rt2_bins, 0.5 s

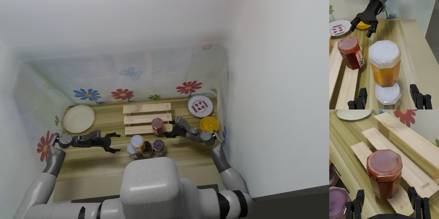R 435 -60 155, 48 77 -42, 85 -53 0, 72. L 347 213 228, 1 -91 -42, -100 -1 0, 71. Camera -5 -27 1267, 45 -2 -89, -8 -100 -2

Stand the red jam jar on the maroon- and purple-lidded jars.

0 145 155 107 128 128 128 0 128 128 128 128 128 128 0
